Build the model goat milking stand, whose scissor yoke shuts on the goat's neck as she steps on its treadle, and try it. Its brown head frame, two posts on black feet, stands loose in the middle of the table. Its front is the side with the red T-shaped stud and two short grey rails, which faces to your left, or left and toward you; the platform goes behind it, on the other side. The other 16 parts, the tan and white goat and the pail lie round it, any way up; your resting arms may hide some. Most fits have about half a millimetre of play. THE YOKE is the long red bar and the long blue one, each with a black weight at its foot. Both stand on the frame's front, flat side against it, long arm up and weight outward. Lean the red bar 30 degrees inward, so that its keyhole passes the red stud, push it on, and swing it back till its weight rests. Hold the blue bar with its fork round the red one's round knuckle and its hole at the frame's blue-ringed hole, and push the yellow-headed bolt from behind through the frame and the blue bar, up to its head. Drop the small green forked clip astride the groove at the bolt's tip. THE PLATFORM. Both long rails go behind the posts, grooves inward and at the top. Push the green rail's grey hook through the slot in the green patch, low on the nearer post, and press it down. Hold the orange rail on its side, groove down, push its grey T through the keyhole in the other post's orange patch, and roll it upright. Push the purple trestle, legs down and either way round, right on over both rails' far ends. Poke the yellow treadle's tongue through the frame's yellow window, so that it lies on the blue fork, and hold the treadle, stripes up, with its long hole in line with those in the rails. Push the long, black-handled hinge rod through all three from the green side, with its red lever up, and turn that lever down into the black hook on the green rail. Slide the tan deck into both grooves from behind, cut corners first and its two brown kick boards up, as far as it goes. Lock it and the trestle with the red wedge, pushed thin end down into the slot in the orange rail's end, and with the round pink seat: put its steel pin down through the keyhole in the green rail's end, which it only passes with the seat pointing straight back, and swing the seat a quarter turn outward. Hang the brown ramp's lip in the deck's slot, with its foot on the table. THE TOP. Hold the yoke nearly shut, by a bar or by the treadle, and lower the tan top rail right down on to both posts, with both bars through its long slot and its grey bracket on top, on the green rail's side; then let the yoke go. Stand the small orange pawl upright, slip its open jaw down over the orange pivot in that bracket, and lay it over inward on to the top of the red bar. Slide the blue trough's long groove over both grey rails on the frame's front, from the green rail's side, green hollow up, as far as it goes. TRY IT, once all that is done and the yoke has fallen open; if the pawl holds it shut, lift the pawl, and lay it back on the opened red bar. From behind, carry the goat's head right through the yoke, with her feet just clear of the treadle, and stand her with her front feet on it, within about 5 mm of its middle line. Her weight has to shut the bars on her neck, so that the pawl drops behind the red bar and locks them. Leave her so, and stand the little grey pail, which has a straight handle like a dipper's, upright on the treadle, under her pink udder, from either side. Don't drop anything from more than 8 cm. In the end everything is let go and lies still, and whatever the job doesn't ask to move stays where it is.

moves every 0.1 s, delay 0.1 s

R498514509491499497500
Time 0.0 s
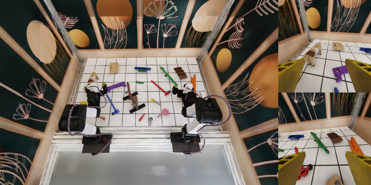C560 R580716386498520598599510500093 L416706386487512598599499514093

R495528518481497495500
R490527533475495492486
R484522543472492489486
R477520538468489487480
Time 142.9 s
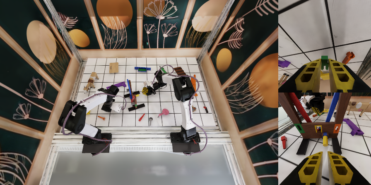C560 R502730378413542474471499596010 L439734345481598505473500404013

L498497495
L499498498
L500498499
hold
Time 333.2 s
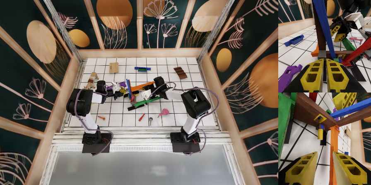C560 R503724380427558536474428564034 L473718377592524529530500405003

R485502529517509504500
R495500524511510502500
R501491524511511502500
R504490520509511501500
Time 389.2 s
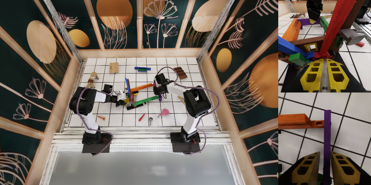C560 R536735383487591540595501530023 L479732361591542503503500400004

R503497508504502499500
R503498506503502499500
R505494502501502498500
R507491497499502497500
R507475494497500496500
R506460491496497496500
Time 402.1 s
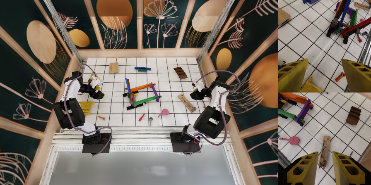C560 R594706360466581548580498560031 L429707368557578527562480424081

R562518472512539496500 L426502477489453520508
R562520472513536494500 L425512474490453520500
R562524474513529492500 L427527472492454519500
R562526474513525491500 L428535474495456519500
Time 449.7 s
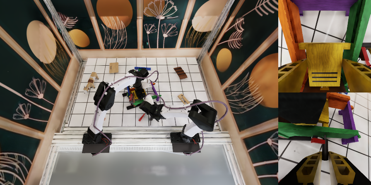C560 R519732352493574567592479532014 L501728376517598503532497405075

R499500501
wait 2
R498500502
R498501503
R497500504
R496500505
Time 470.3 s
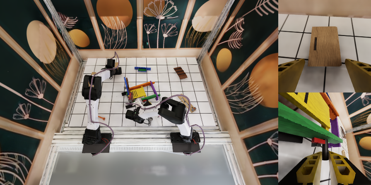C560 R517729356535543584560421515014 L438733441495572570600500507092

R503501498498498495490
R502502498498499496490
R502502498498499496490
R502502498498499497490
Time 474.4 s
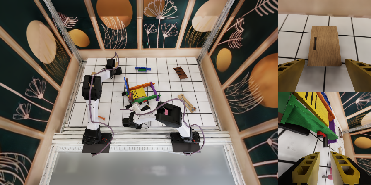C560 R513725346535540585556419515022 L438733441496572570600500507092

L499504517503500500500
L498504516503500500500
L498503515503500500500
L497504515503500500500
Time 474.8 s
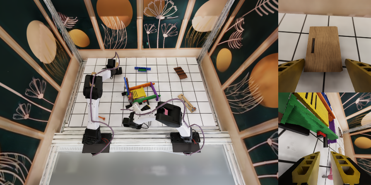C560 R513725346535540585556419515022 L439736443496572570600500507092

L497504515503500500500
L497504514
L497503513
L497501512503500500500
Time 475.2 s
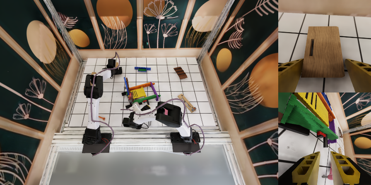C560 R513725346535540585556419516022 L439737445496572570600500507092

L497499511503500500500
L497499510503500500500
L498499509
L498499509
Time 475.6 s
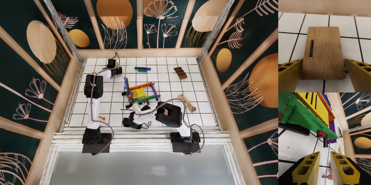C560 R513725346535540585556419516022 L438738445496572570600500507092

L498499509
L498499508
L499499506
L500498504
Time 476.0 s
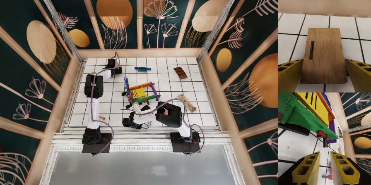C560 R513725346535540585556419516022 L438738447495571570600500507092

L501498503
L501498502
hold
hold
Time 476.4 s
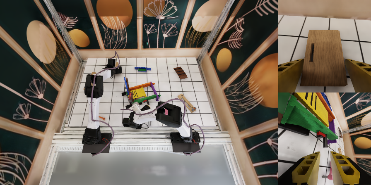C560 R513725346535540585556419515022 L438737448496570571600499507092

L500502499
hold
hold
L500501499500500500460
L500501499500500500460
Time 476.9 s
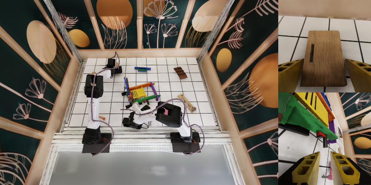C560 R513725346535540585556419515022 L438737448496570572600499507087

L500501499500500500460
L500501499500500500460
L500501499500500500460
hold
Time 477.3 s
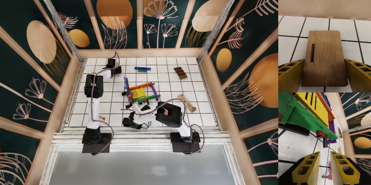C560 R513725346535540585556419515022 L438737448496570572600499507083

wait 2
L500502499
L500502498
L500502498
L500502498
L500501498
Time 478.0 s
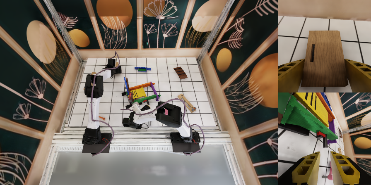C560 R513725346535540585556419515022 L438737448496569572600499507083

L500501498
L500502498
L500502498
L500501498
L500501498
L499498496497500500490
L499494493496500500490
L500482496497500500490
L500470498499500500490
L500470498
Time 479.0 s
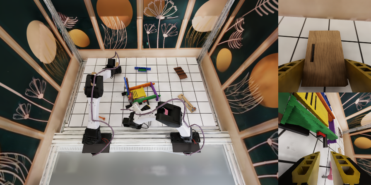C560 R513725346535540585556419515022 L438737448496569572600499507083

L500471499
L500471500
L500471501
L500472501
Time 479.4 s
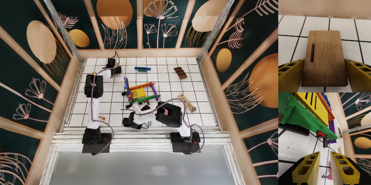C560 R513725346535540585556419515022 L438737447496571570600500507083

L500473502
L501475505504500499490
L501480507504500499490
L500488506504500500490
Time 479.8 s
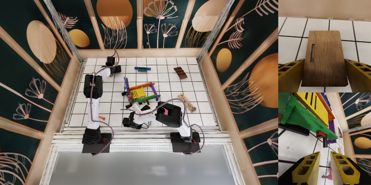C560 R513725346535540585556419515022 L438732447496572570600500506083

L500497503
L499502501
L500503501
L500502501
L500502501
L500502501
L500503500
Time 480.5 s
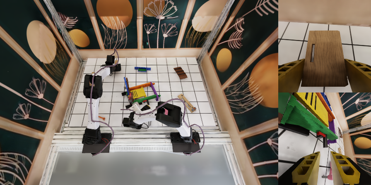C560 R513725346535540585556419515022 L438729448496570571600499506083

L500504500
L500504499
L500504498
L500504498
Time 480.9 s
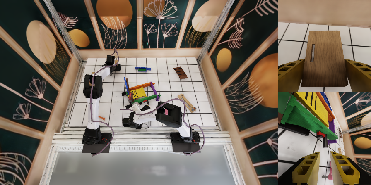C560 R513725346535540585556419515022 L438729448496569572600499506083

L500503499
hold
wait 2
R503489490498501497500
R507479479496502493500
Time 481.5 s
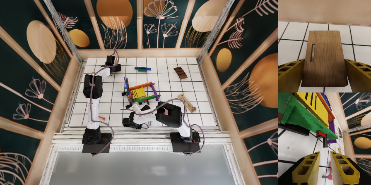C560 R513725346535540585556419515022 L438730448496570572600499506083

R512460480489503493509 L501501499499500499490
R514445484483504495509 L501502498498499498490
R523442501475507503516 L509488501500498493490
R529448513468509509511 L517474503503497487490
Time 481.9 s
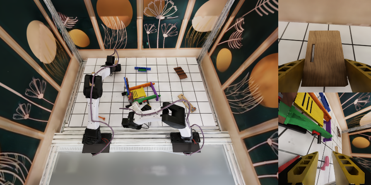C560 R513713342535546582557421520033 L438730448496570572600499506083

R527464525463507515513 L536451508508497477490
R515477527460503520508 L551430512513497468490
R493485528462494527512 L566416510516499462490
R472487529466488535508 L575410506517501459490
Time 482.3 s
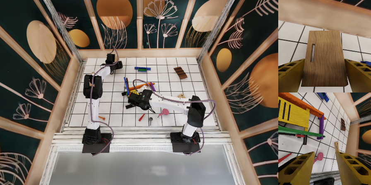C560 R524698351534570563573438529049 L443725449503567574598485509083

R458479535474482541514 L577412501516503458490
R450468541480478546511 L574415498514504457490
R449454547490474549517 L571417492512506457490
R450445551497471550512 L569416488510508456490
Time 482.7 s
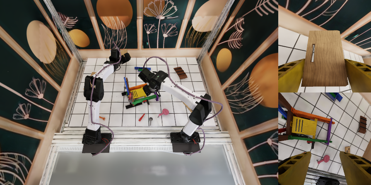C560 R522692366500591541587480545069 L468702449529550582584446503083

R457440551504469547517 L568413481509511457490
R462435551509467545512 L567414475507513457490
R471433550515466541509 L565415468505515458490
R480432548520466538500 L564418462503518459490
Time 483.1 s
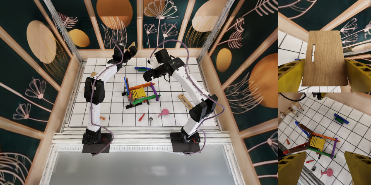C560 R518675383457581540580513559090 L488682444551529581558419493083

R493429541526466535500 L560423455500520461490
R502425536530465533500 L557427450498522462490
R515425528535465530500 L552432445495524465490
R524426522538465528500 L549434441494525467490
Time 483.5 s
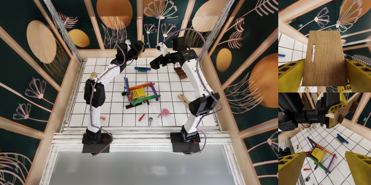C560 R523657397429556542561519577092 L506661433571507570523404486083

R536432514541468524500 L542439441494525471490
R544435510543470522500 L537444441495524474490
R523455514535478516500 L527457452496519481490
R500472520528484511500 L519468463497514487490
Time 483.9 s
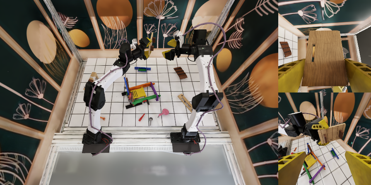C560 R539639405414527543545500589092 L520646417584490553494401490083

R476492514516487508500 L510481478498508492490
R467507508505488506500 L504490488499504496490
R473509504501489505500 L502494492500502498490
R483500502503491504500 L501495493
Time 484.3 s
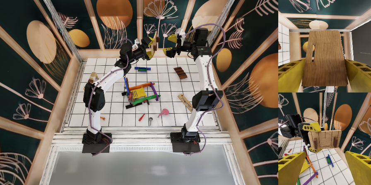C560 R536636409410517540539491592092 L524641411587485547487401492083

R492498504503493503500 L501494493
R494501504502494503500 L501494493
R494501503502494503500 L501493493500502498490
R494501503502494503500 L501493493500502498490
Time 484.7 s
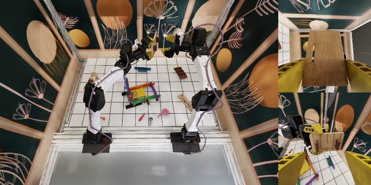C560 R534636409410516539538490592092 L524641411587485547487401492083

R494502503502494503500 L501494493
R495503502501494502500 L501494495
R495502499501495501500 L502496496
R497499497501497501500 L502498498
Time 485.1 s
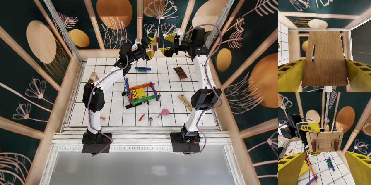C560 R533636410408514537536489593092 L523640410587484547486401493083

R498495496
R499495497
R500497498
R500497498
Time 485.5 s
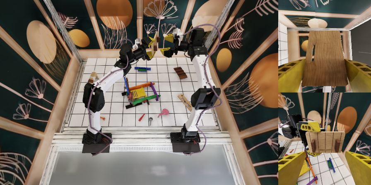C560 R532637410407513534533489594092 L524639409587483546485401493083

R501498498
R501498498
R501498498
R501498498
R501498498
R501498498
R501498498
R501498498
R501498498
R500498498
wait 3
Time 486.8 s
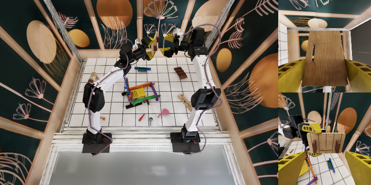C560 R532636410407513534533488594092 L524639409587483546485401493083

R500502501
R500502501
hold
hold
hold
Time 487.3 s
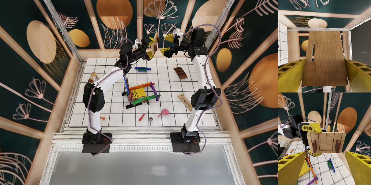C560 R532636410407513534533489594092 L524639409587483546485401493083

hold
R498501504500499501500
R494502506500498503500
R491504508500499502500
R488506508
R487504508
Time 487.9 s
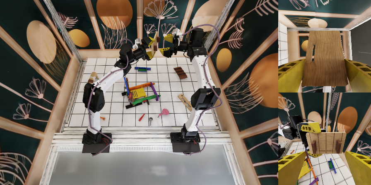C560 R531637410406512533532491594092 L524639409587483546485401493083

R488505510
R490506512
R491507512
R491509513
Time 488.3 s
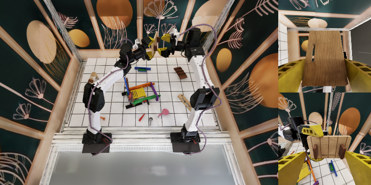C560 R527636410406511532531490594092 L524639409587483546485401493083

R491509514
R492510514
R492511513499500500500
R493511513
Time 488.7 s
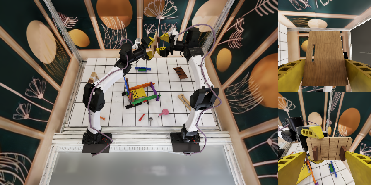C560 R526636410406511533532490594092 L524639410587483546485401493083

R493511512
R494511512
R494511512
R494511512
R493511512
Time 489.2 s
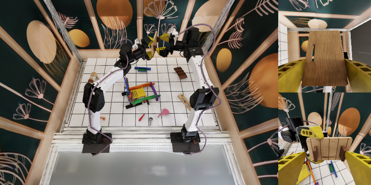C560 R525636410406511534533490594092 L524639410587483547485401493083

R494511511
R496509508 L503500497
R498505504 L505499495501503500490
R498502501 L505498494502503500490
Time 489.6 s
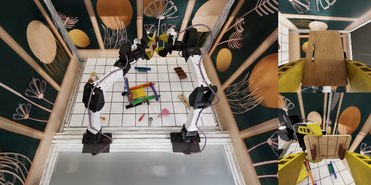C560 R524638413406511533532490594092 L522640411586484549485401493083

R498501500 L505498494502503500490
L505498494502503500490
L505498494502503500490
L505498494502503500490
L505498494502503500490
L505499494502503500490
R499502500 L505499495501503500490
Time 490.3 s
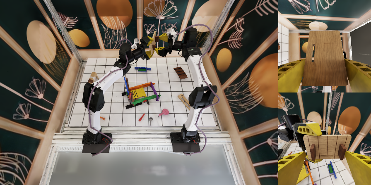C560 R524638413406511533532490594092 L522640411586484549485401493083

R499502500 L505499495501503500490
R499503500 L504499495501503500490
R499502500 L504499495501503500490
R499502500 L504500495
R499502500 L504499495
R499503500 L504500496
R499503500 L504500496
R499503500 L504500496
R499503500 L504500496
R499503500 L504500496
R499503500 L503500496
R499503500 L503500496
R499503500 L504500496
R499503500 L504500496
R499503500499500499460 L503500496
R499503500499500499460 L503500496
R498503496499497500460 L503500497
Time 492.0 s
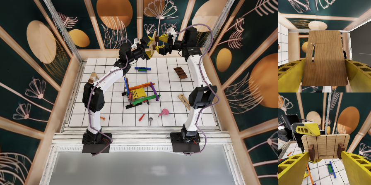C560 R523638412406511532531491595064 L523639411587483547485401492083

R510501507502504499460 L501502501
R514500511502505499460 L501503502
R515500516502509499475 L502504499
R519500521503512498492 L504505496
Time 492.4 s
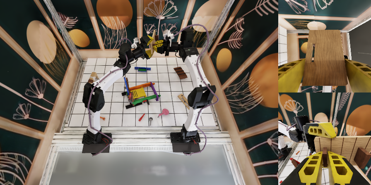C560 R518638407403510521520493598009 L522638411585482549484402491083

R519501521502512499492 L504505496
R518501521501512499492 L504505496
R519501521501512499493 L504505496
R519501521501512499493 L504505496
R519501521501512499493 L504505496
R519501521501512499493 L504505496
R518501521501512499493 L504505496
R519501521501512499493 L504505496
R519501521501512499493 L504505496
R518501521501512499493 L504505496499502501490
R519501521501512499493 L504505496
R519501521501512499493 L504505496499503501490
R519501521500512499493 L504505496499503501490
R518501521500512499493 L504505496499502501490
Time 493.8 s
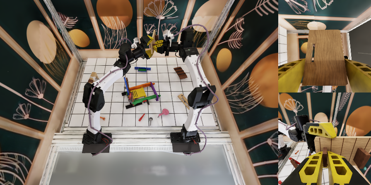C560 R518638407403510521520491597008 L522638411585482549484402491083

R519501521500512499493 L504505496499503501490
R509500508500505500493 L503504497499502501490
R499500495500497501493 L502502498500501501490
R500500498500499500493 L502502498
R503500501 L502502498
R503500501499501500514 L502502498
R503500499499500500513 L502502498
R509500497499499500510 L502502498
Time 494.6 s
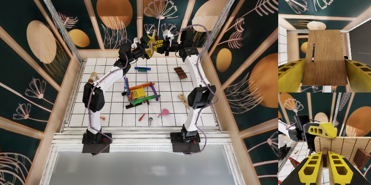C560 R518638407403510521520490597015 L522638411586482548484402491083

R514500495 L501502500
R519500494498499500500 L501502501
R523499493 L499502503498498500490
R524499500497500500537 L498502504498497499490
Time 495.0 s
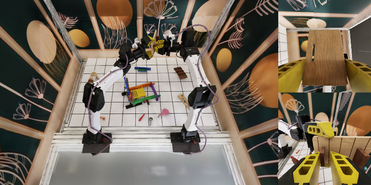C560 R519638406403510520519491598020 L523638410587482545485402490083

R526498509497501500536 L496501506498497499490
R525494516499502500540 L493501509498495499490
R522494518501501500538 L491503512497495499490
R521495516502503500527 L493504508497497500490
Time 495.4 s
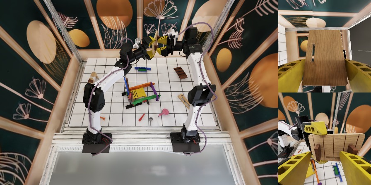C560 R524637408402511518518494598066 L525638409587481545484402490083

R520498514503504500509 L498504502
R516500509502505500500 L500505499498502501490
R514500508503504499500 L500505500
R509498504503502500500 L497504504
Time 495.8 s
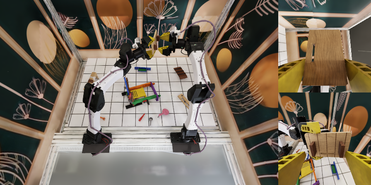C560 R528637412403511521520494598092 L525638408588481543484402490083

R508496501 L490503513497494499490
R507495500 L490503514497493499490
R506496499 L491503513497493500490
R505496499 L491503513498493500490
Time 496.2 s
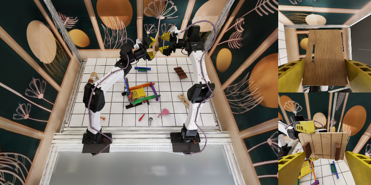C560 R528637413403511521521494598093 L526638407589482541484402491083

R504496499 L491503512498494500490
R504494498 L492503511498494500490
R503494496 L493503510498495500490
R502494496 L496503507499496500490
